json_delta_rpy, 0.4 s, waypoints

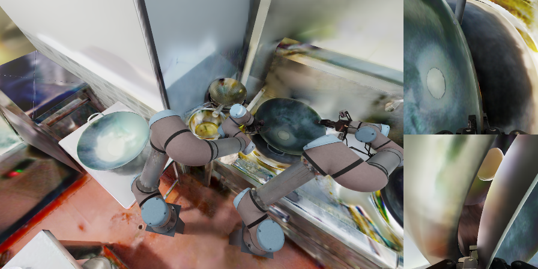R 722 -613 171, 53 66 -53, -28 73 62, 9. L 601 -231 161, 28 -58 -76, -21 74 -64, 7. Camera -82 24 1027, 55 10 -83, 18 -98 0

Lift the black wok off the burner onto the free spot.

{"right": {"position": {"x": -59.8, "y": -47.6, "z": 101.9}, "rotation": {"roll": 0.0, "pitch": 2.2, "yaw": -4.7}, "grip": 0.00}, "left": {"position": {"x": -29.9, "y": -42.4, "z": 108.0}, "rotation": {"roll": -0.2, "pitch": 2.2, "yaw": -5.0}, "grip": 0.00}}
